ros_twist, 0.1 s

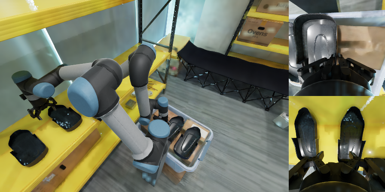R -259 403 153, -7 0 -100, 100 4 -7, 85. L 257 -188 -166, -2 -15 -99, 10 98 -15, 9. Camera -351 -385 848, 58 38 -72, 54 -84 0

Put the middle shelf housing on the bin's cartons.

right_twist: {linear: {x: 0.000, y: 0.000, z: 0.000}, angular: {x: 0.00, y: 0.00, z: 0.00}}
right_gripper: {position: 0.085}
left_twist: {linear: {x: 0.000, y: 0.001, z: -0.009}, angular: {x: 0.00, y: 0.00, z: 0.00}}
left_gripper: {position: 0.000}
